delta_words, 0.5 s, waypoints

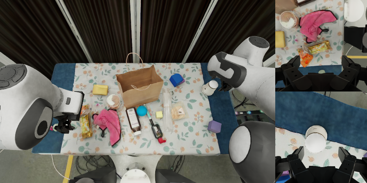R 435 751 363, 2 100 -2, 28 -3 -96, 70. L -262 583 138, 0 100 -2, -5 -2 -100, 85. Camera 880, -1 92 39, 100 1 0

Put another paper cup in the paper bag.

R right 1 down 16 away 9 tipaway 1 ccw 1 tipleft 1 open 1
